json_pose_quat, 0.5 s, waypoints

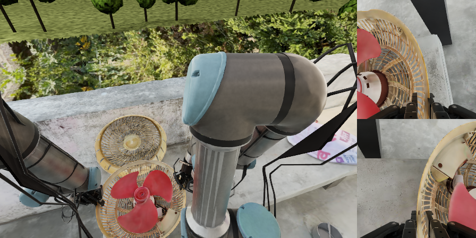R 296 -120 143, -15 29 -95, 2 96 29, 17. L 304 260 140, -22 -38 -90, 1 92 -39, 17. Camera -121 -1 937, 74 -17 -65, -23 -97 0
{"right": {"position": [0.296, -0.120, 0.143], "rotation": [0.074, 0.002, -0.987, -0.146], "gripper": 0.017}, "left": {"position": [0.304, 0.260, 0.140], "rotation": [0.110, -0.027, -0.974, 0.199], "gripper": 0.017}}

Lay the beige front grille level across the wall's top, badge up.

{"right": {"position": [0.308, -0.130, 0.190], "rotation": [0.075, 0.039, -0.986, -0.141], "gripper": 0.037}, "left": {"position": [0.319, 0.280, 0.183], "rotation": [0.124, 0.005, -0.970, 0.207], "gripper": 0.037}}
